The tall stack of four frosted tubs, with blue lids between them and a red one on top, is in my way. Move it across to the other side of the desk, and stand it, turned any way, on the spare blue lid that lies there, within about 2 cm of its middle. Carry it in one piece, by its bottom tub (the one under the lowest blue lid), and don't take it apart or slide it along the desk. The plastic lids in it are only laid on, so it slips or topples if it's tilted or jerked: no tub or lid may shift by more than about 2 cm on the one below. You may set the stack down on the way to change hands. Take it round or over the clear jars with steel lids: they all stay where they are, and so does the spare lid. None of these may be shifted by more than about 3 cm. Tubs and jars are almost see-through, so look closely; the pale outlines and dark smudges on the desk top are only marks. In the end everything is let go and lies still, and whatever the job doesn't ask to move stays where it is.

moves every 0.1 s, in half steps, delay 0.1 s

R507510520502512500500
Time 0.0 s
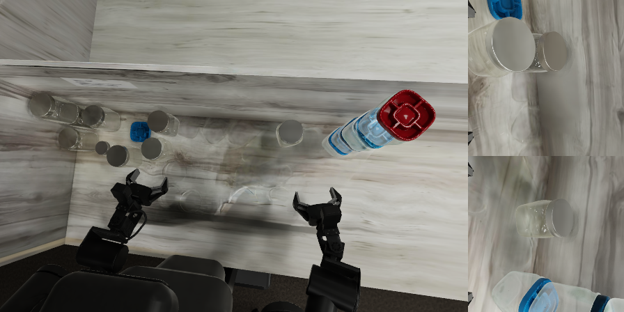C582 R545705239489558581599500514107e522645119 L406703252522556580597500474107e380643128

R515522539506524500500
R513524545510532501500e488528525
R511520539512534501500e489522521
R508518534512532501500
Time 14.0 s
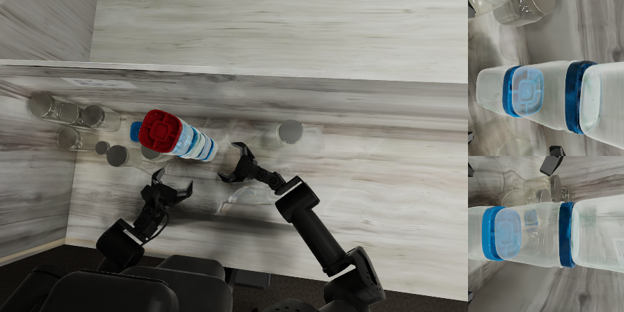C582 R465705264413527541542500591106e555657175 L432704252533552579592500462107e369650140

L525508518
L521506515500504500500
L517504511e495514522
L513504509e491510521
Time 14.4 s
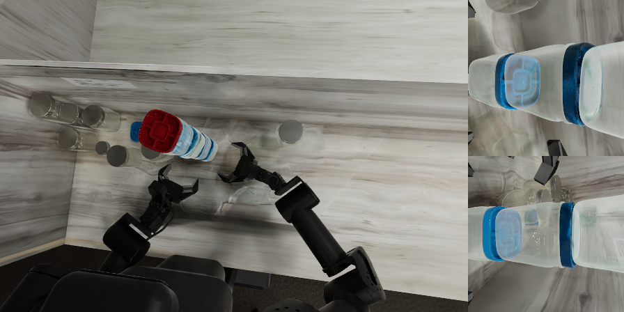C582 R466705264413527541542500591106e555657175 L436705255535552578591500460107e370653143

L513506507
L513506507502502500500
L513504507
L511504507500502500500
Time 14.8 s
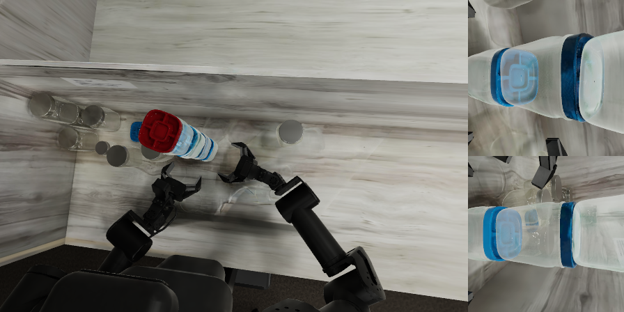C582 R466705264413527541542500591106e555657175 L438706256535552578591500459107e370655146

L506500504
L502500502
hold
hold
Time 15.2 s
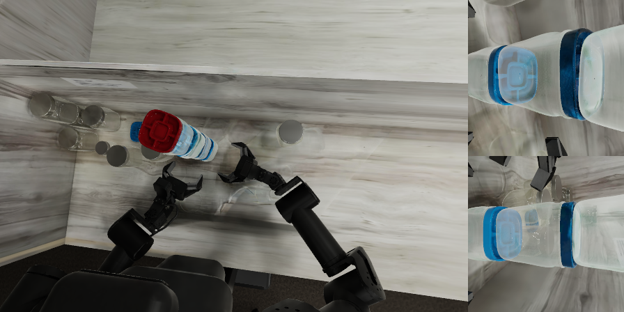C582 R466705264413527541542500591106e555657175 L439707257536552578591500458107e371656147

L507506510
L511514521502500498500
L516524537
L521530547
L521524547e511530549
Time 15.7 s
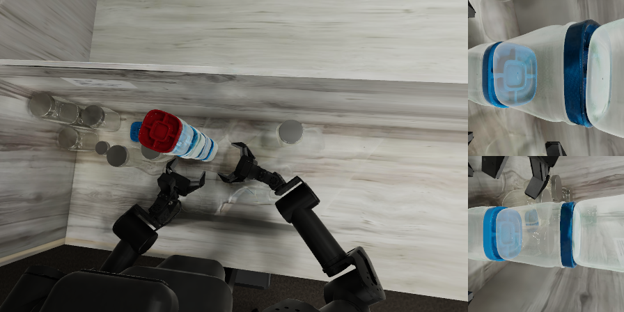C582 R466705264413527541542500591106e555657175 L441711263536551578591500458107e373659152

L519520541e505524548
L514516535
L512514529
L512510523
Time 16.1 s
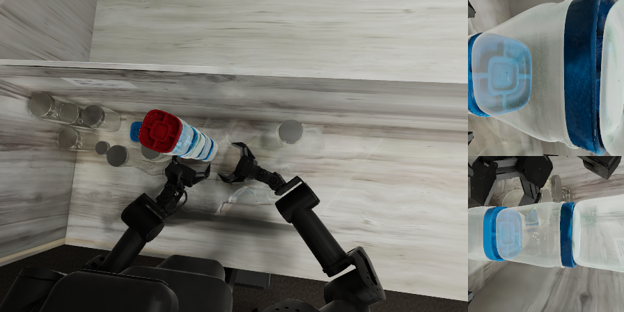C582 R466705264413527541542500591106e555657175 L444715269536551578591500458107e375663158

L509510519
L509506515e492506527
L507506514e488504527
L505506514
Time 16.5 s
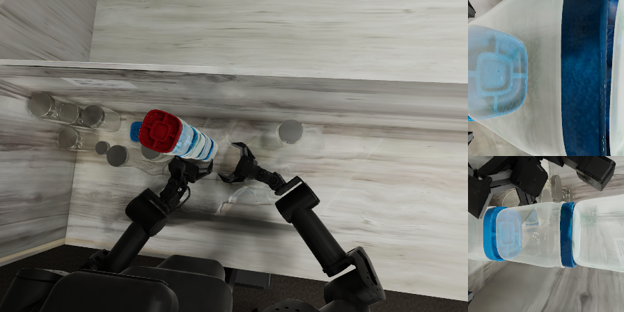C582 R466705264413527541542500591106e555657175 L446717272536551578591499458107e376665163

L505508514
L507506512
L507506512
L505504508e489502519
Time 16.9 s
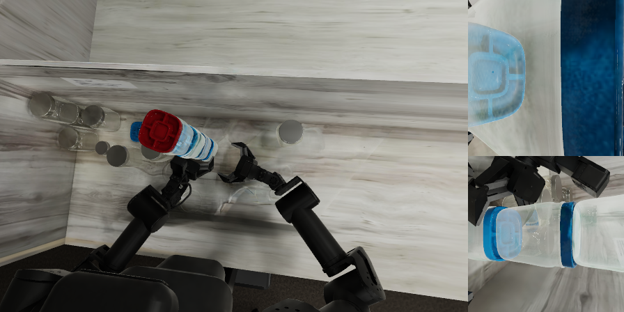C582 R466705264413527541542500591106e555657175 L447718274536551578591500458107e376666166

L502502504502500500460e487500515
L500500502502502502460
L500500500500502502460
L500500500500500500460
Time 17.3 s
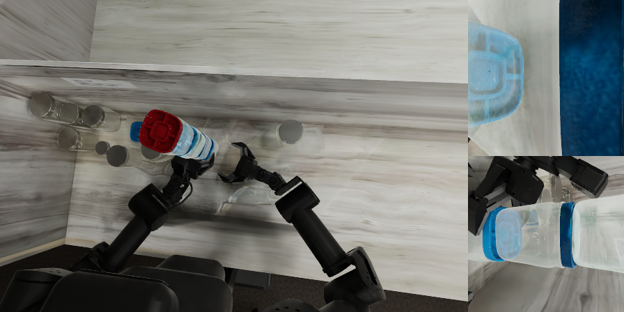C582 R466705264413527541542500591106e555657175 L447718275536550578591500458092e375666168

L500502500500500500460
L500500500500500500460
hold
hold
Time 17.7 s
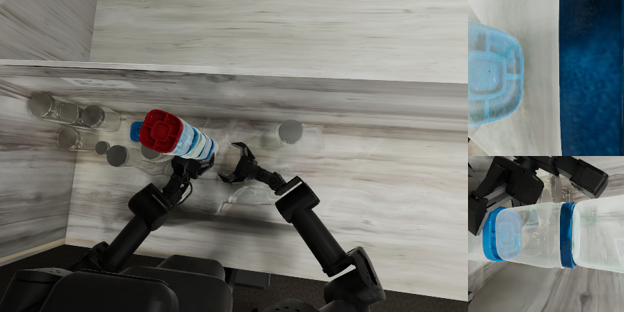C582 R466705264413527541542500591106e555657175 L447718275536550578591500458092e375666168

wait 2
L500490500
L500478500
L494446504500494500490
L487422511502490500490
L479400517504484498490
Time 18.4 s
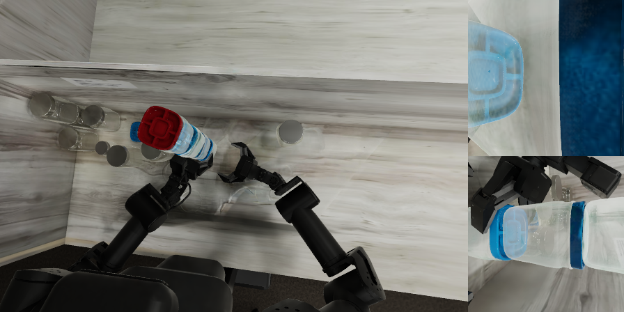C582 R466705264413527541542500591106e555657175 L446713275534552578592501460092e375666167

L469392520504478496490
L461388523504478496490e510504501
L455392523502480498490e511506511
L448404528504486500490
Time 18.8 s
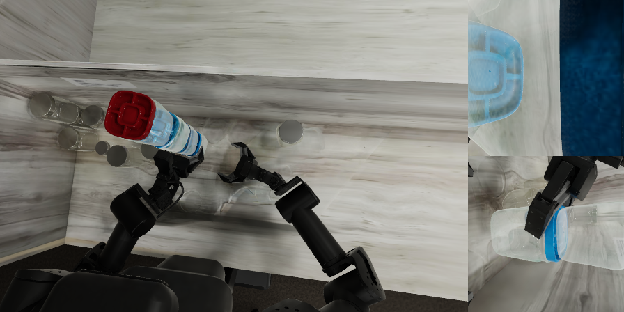C582 R466705264413527541542500591106e555657175 L439695277523553582596500473092e376666166

L444412530506488498490
L435436524504490498490
L433448520504494498490e475494510
L427466517504494500490e460488505
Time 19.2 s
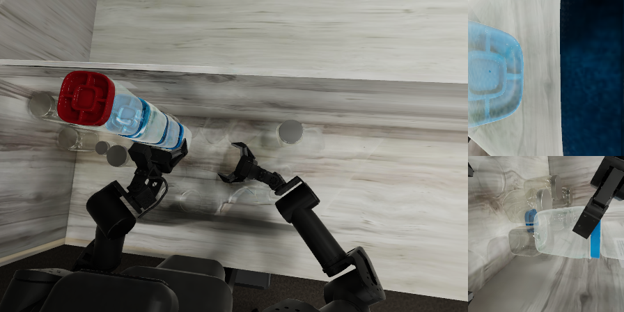C582 R466705264413527541542500591106e555657175 L429681281518552583598499479092e377667167

L421476515504494502490
L425482511502494500490
L423484511502492502490
L423488511502490502490
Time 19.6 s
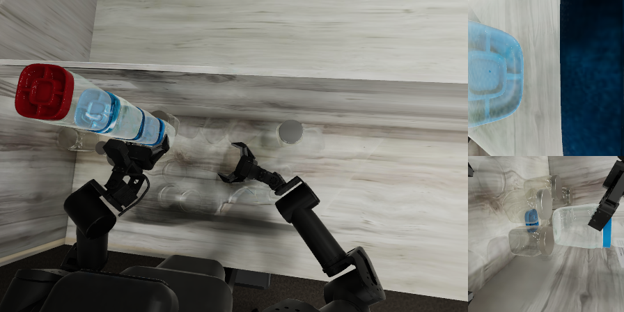C582 R466705264413527541542500591106e555657175 L412677284515551585599500483092e370664166

L423492511500488500490
L425492513500484500490e482490493
L423496517502480500490e490494497
L423498519502478502490
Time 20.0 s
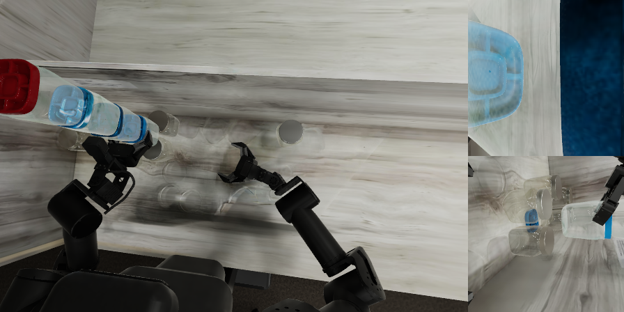C582 R466705264413527541542500591106e555657175 L400676286508551585600500491092e368663165

L425502521502470500490
L427502525502466500490
L438506526502466498490e523514520
L442506528502466498490e518514527
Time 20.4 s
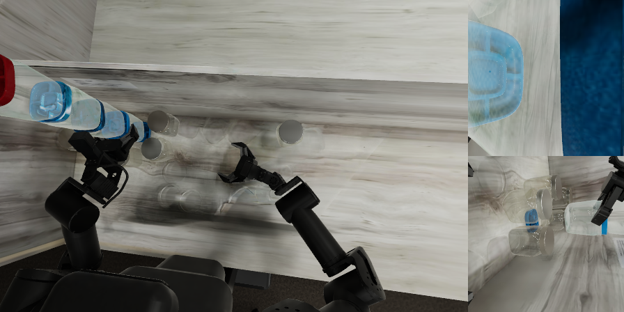C582 R466705264413527541542500591106e555657175 L383678290487552585599501515092e373665167

L452510527502466500490
L460512527502466500490
L468518526502466498490
L470520524504466498490e514510531
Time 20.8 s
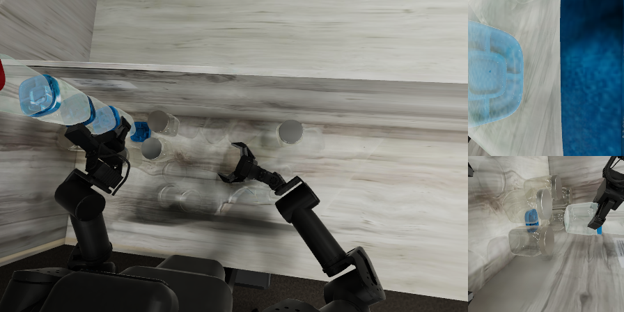C582 R466705264413527541542500591106e555657175 L373682295466551579592502539092e378668172

L479526519504466498490e504506528
L481534515500468500490
L491538511500468498490
L495538508502466498490
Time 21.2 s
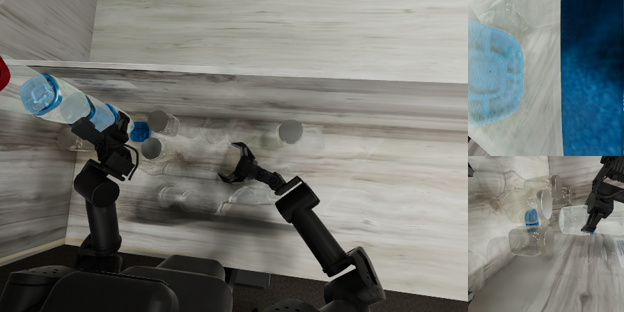C582 R466705264413527541542500591106e555657175 L368689297447551568580501561092e383670177

L500542506502468498490e516504529
L502546504502468498490e504502532
L498540504500476502490
L502536504500480500490
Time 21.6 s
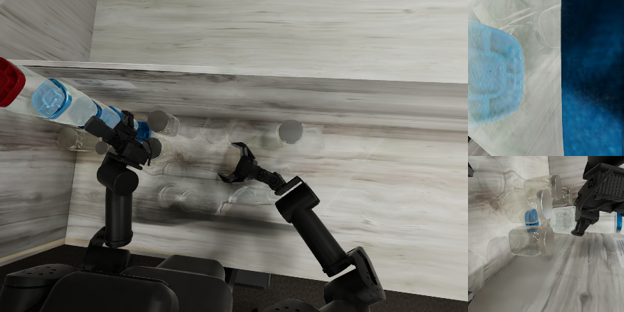C582 R466705264413527541542500591106e555657175 L368698297434551555564501577092e388671182

L502528504502484500490
L502524504502488500490e483498521
L500518502502492500490e467496520
L496512506502496502490
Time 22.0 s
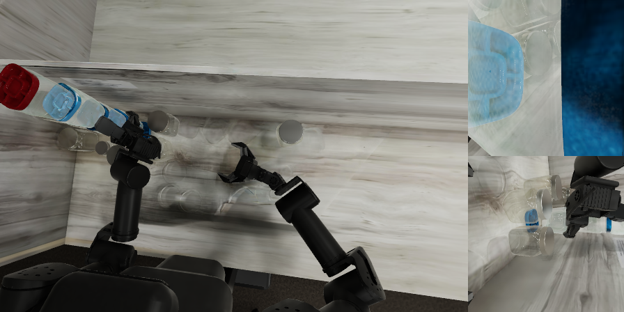C582 R466705264413527541542500591106e555657175 L368704297429551549557500582092e389671186

L498512504
L500510504e483498511
L500510502500498500490e479496513
L496508504
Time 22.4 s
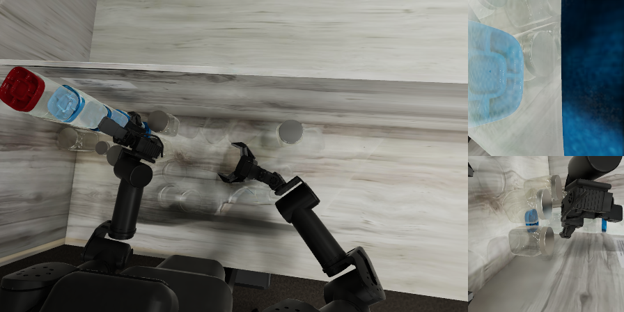C582 R466705264413527541542500591106e555657175 L368707297429552547556501583092e386671187

L498504504502498502490
L498502504
L500502504e485496509
Le484496507
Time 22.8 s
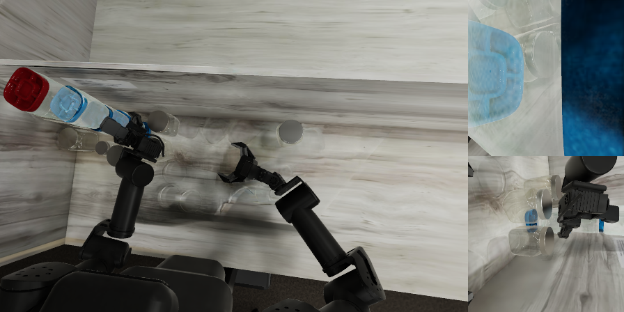C582 R466705264413527541542500591106e555657175 L368709297428551547555501584092e385671188

L498496504
L498494502
L498494502
L498494502
L498496502
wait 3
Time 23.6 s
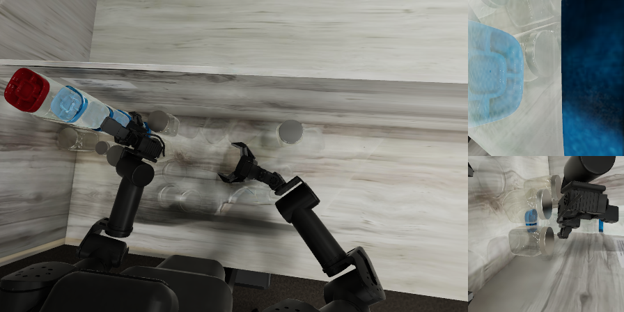C582 R466705264413527541542500591106e555657175 L368709297428551547555500584092e384670189

hold
L500510500
L502518500
L504522498
L506518498
L504516498e490498507
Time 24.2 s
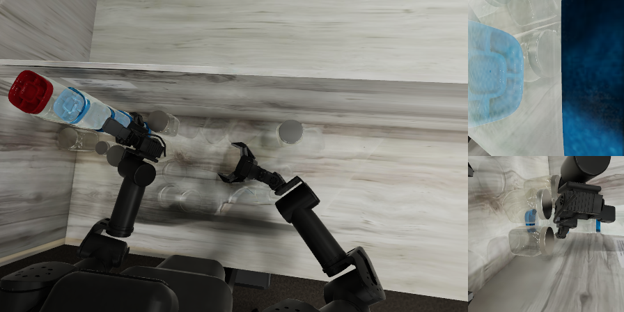C582 R466705264413527541542500591106e555657175 L368711297428550547555500584092e384670189

L502518500e489498509
L500516500
L500514500
L502510498
